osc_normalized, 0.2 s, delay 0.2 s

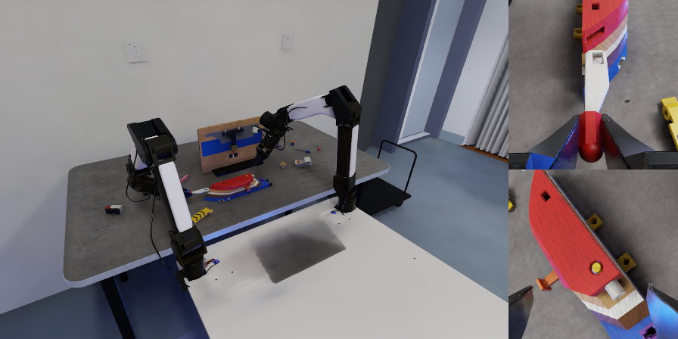R 309 -81 114, 5 64 -77, 76 -53 -38, 75. L 316 206 57, 2 -86 -51, -100 -2 -1, 15. Camera -577 430 666, 75 -43 -49, -50 -87 0

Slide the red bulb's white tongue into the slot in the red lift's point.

[-0.012, 0.073, -0.051, 0.017, -0.144, 0.185, -0.71, 0.000, 0.000, 0.000, 0.000, 0.000, 0.000, 1.00]
